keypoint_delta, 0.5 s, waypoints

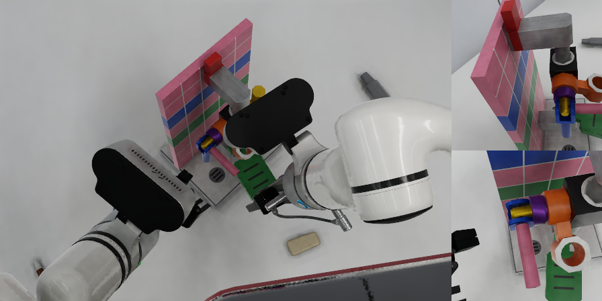R 68 691 211, -16 96 25, 82 -1 57, 27. L -55 659 212, 30 73 62, 79 18 -59, 0. Camera 831, 0 93 36, 100 0 0

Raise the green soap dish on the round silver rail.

R499511487498499508510498506 L500500500
